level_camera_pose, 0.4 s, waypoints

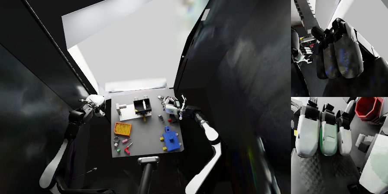R 155 1150 529, -5 81 59, 100 0 9, 42, tips 47 101 71, 52 37 79, 23 78 2, 36 76 -13, 48 75 -28. L -282 992 377, 60 80 -10, 3 11 99, 22, tips 30 -100 64, 34 -56 69, 9 -85 -1, 27 -83 -16, 40 -82 -29. Camera 1189, -2 90 43, 100 2 0
R539787382495581559600500509042t500500500i500500500m500500500r500500500l500500500 L430748344560580490503511599022t500500500i500500500m500500500r500500500l500500500

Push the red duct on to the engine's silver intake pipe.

R538788382494581558600501509000t500494499i500506498 L429748344560580490503511599028t500501500
